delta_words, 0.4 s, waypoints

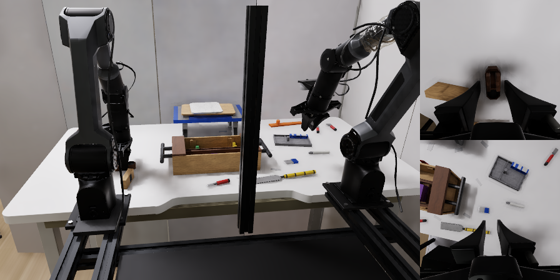R 298 344 886, -12 94 31, 93 0 37, 22. L -268 455 858, 0 100 -1, -18 1 98, 47. Camera 475, 0 40 92, 100 0 0

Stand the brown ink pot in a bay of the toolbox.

R right 0 tipaway 0 close 1 L down 4 away 1 tipaway 0 open 1
